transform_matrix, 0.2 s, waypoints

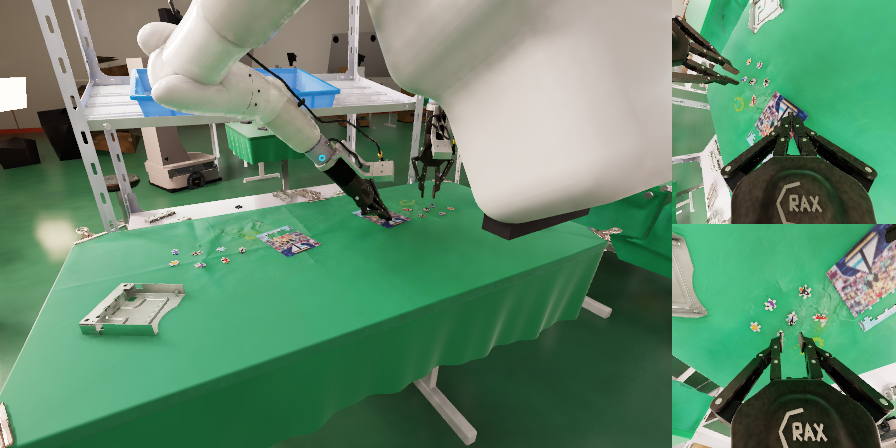R 398 -329 45, 0 1 -100, 52 86 1, 29. L 348 -144 22, -2 -70 -71, -69 53 -50, 0. Camera -345 385 381, 81 -43 -40, -47 -88 0
right matrix: -0.855 0.518 -0.001 0.398 0.518 0.855 0.008 -0.329 0.005 0.006 -1.000 0.045; gripper: 0.029
left matrix: -0.726 -0.688 -0.022 0.348 -0.477 0.526 -0.705 -0.144 0.496 -0.501 -0.709 0.022; gripper: 0.000

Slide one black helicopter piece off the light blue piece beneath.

right matrix: -0.821 0.570 -0.004 0.392 0.570 0.821 0.000 -0.325 0.004 -0.002 -1.000 0.039
left matrix: -0.726 -0.688 -0.022 0.348 -0.477 0.526 -0.704 -0.145 0.495 -0.500 -0.710 0.022
